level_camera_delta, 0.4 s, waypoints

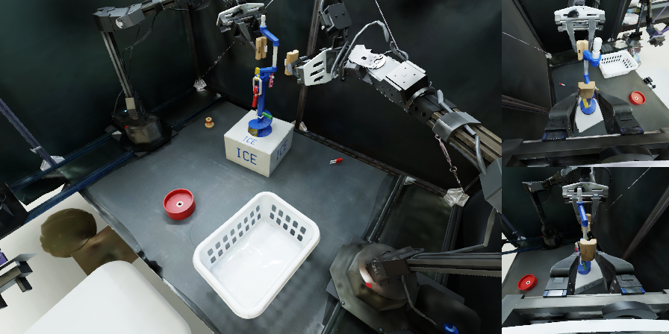R 110 265 596, -58 27 77, 80 -2 60, 29. L 22 264 710, 50 52 -69, -81 1 -58, 29. Camera 654, 0 73 68, 100 0 0

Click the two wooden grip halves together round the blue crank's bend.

R487500513500500500471 L510498482500500500471
